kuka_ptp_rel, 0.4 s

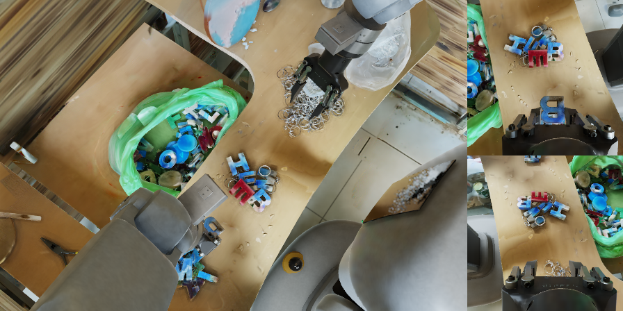R joints -101 -35 48 127 66 -23 -23, 321 -159 120, 7 37 -93, 99 -15 1, 50. L joints 103 56 -47 -125 -66 16 23, 307 140 95, -3 -24 -97, -99 15 -1, 36. Camera 173 226 949, 21 -25 -94, -76 -65 0

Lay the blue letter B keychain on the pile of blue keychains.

R: PTP_REL {A1 -14.09, A2 -27.68, A3 21.08, A4 -5.09, A5 29.44, A6 -13.26, A7 19.58}
R: GRIP(50.8)
L: PTP_REL {A1 -10.81, A2 -13.94, A3 18.75, A4 4.08, A5 16.07, A6 -9.38, A7 9.20}
L: GRIP(0.0)
